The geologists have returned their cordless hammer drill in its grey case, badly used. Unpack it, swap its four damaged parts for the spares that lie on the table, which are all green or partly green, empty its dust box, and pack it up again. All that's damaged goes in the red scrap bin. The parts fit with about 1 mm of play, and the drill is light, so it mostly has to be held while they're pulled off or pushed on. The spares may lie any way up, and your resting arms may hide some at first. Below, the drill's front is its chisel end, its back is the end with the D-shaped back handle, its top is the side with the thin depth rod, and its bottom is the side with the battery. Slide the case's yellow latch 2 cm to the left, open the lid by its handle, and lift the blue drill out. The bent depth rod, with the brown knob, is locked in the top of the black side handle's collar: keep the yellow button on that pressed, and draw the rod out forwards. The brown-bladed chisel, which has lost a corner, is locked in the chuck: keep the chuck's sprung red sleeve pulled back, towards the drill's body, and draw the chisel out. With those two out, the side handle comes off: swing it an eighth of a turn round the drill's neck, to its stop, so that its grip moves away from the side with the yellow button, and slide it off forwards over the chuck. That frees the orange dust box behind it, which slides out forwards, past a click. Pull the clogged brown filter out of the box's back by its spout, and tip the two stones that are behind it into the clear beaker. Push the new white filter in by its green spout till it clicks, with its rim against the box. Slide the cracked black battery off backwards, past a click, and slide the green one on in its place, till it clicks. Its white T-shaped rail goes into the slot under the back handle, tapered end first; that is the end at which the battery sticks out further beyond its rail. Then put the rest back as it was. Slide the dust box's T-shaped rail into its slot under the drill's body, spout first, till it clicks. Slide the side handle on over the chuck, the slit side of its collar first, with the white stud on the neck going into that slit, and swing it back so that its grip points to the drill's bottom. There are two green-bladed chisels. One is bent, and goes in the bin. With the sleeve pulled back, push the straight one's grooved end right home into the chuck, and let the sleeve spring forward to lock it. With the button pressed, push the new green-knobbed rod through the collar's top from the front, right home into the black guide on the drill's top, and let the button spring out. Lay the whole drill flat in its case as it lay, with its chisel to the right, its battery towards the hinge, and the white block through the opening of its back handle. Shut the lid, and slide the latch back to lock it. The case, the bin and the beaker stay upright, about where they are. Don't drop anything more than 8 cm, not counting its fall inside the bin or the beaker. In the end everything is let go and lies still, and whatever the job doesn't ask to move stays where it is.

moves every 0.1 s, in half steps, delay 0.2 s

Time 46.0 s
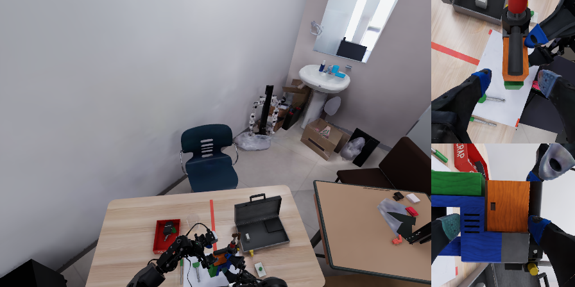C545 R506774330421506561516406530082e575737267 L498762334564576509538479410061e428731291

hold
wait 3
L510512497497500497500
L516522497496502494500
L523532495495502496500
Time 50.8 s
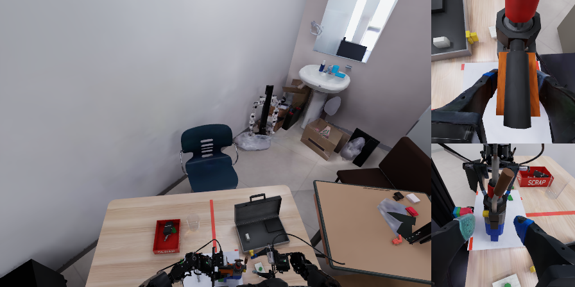C545 R537765324404526503502497600049e594714284 L514783322581558498499498400038e433738289

R508510494496498494500 L504502493e497494509
R508508496495500496500
R506508496
R505506498
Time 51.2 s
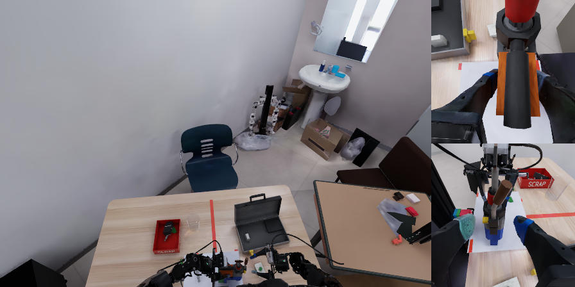C545 R537764324403525502502498600049e594713285 L515784321582557496498497400038e433737290

R503504499
hold
hold
hold
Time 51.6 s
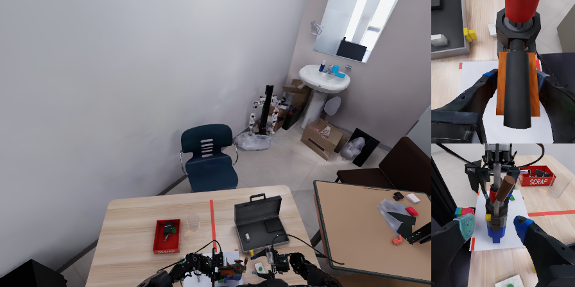C545 R537765324404526502502499600049e594713285 L515784321582557496498497400038e433737290

L501504498503500503490
L501506498505500504490
L501510496
L501512496e498494512
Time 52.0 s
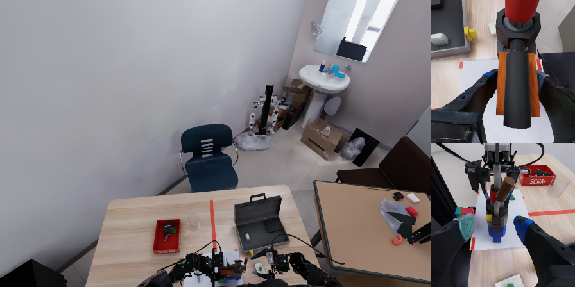C545 R537765323404527502502500600049e594713285 L515785322581558498499498400038e433737290

L503514499e497492514
L499514502
L497516503
L495520502
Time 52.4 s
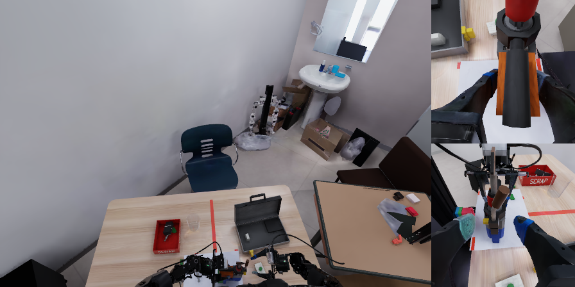C545 R537765323404527502502500600049e594713285 L515786321582557497498498400038e433737291

L497516503
L497514501
L496512501502500505490
L496512501502500505490
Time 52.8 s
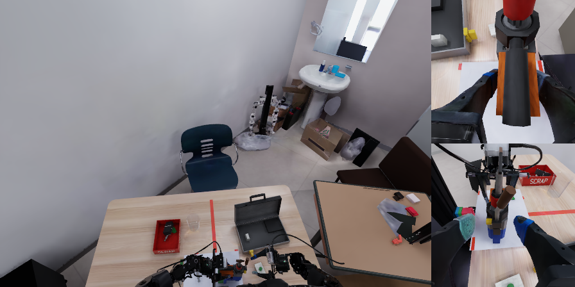C545 R537765323404527502502500600049e594713285 L516787321583556498499498400038e433737291

L494512500502500507490
L496512501502500507490
L496510501
L500500500500500500490
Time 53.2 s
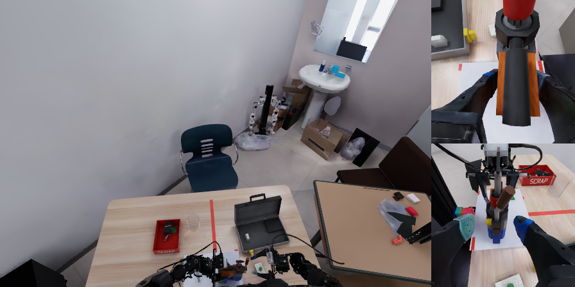C545 R537765323404527502502500600049e594713285 L516787321583555498498499400038e434737292

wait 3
R483504501497500501500 L498500499500500500525
R465510503493502502500 L498500499500500500525
R444512502494502504500 L498500499500500500519
R432510500496500505500
R441506501e490518518 L481488500
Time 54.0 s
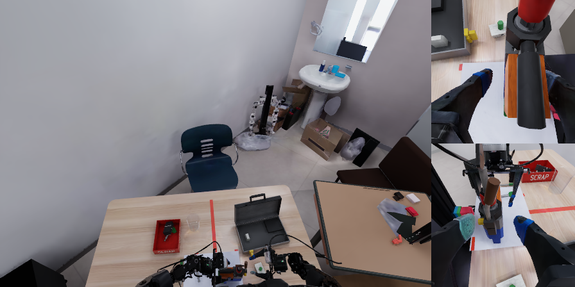C545 R533769324404529503504503600049e593716286 L516787322583556498499499400061e433737291

R453502501e493508521 L465476498
R475500498501498503461 L446458498
R486496497501498503461 L437442500501500496500
R493494502501500503475 L460420501503496484500
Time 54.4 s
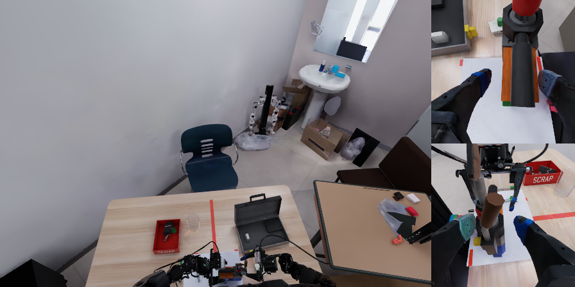C545 R525770324404528502503505600042e592718288 L511784321583556498499498400061e430734290

R493494502501500503487 L484404497502492475500
R493494502501500503487e501492515 L511398493505492468471e470462483
R493494502501500503487e502490518 L516406491505490468471e477468486
R496494501 L524448487503490461482
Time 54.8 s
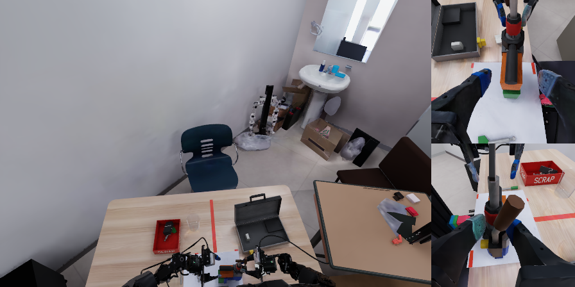C545 R525771324404528502503505600024e591718288 L505766322590543504504500400050e422726285

R497494501 L527484488505488455500
R498502499 L535518491500488464500
R498506499 L546524497497490472500
R497510501 L546516503497494484500
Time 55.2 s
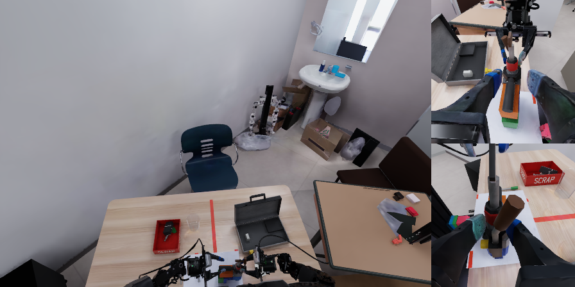C545 R524770324404528501503504600024e592718290 L510758321598518512511503401033e421726283

R498512499 L539512503
R498512499e497500516 L522506503
R500512500e497500516 L508504501
R500508500 L500506500
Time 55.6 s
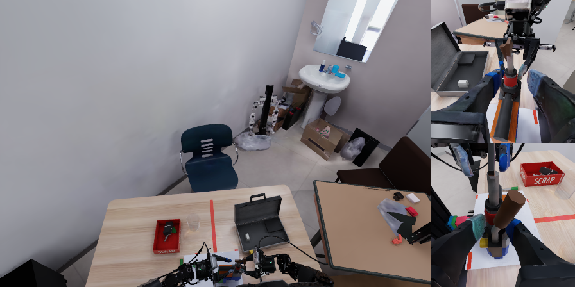C545 R524772324404527502503504600024e591719290 L518760321599508515515500401033e427733284

R500506500 L498504499
hold
hold
hold
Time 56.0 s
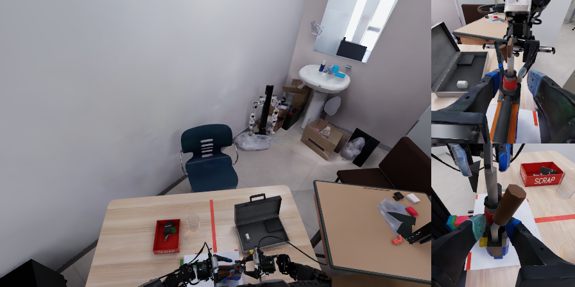C545 R524772324404526502503504600024e591719291 L518761321599508515515500401033e427734284

hold
hold
hold
L516502508
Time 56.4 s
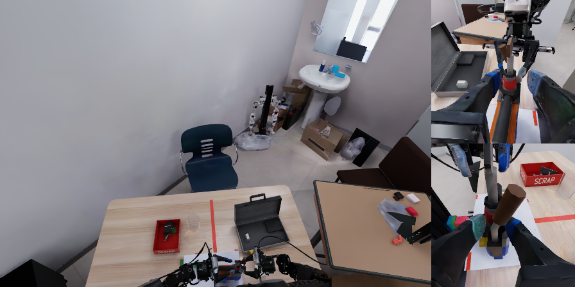C545 R524772324403526502503504600024e591719292 L518761321599508515515500401033e428734284

L531504515501500498500
L540500514
L537500510
L521500505501500498467
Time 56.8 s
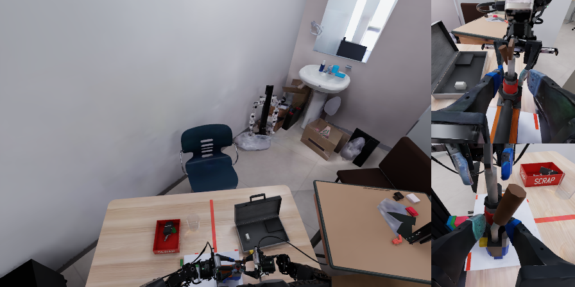C545 R524772324403526502503504600024e591719292 L523762322599508515515500401033e430736285

L509498503501500498467e510510495
L501500503502500501480e504506493
L502496501502500501490
L502496501502500501490
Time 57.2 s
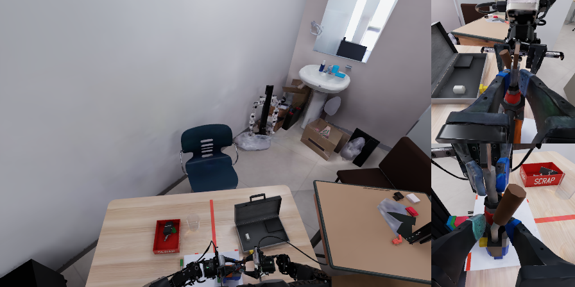C545 R524772324403526502503504600024e591719292 L526762323599508515515499401010e433738286

L502498501500500500491
L502490501
L502482501
L500472500
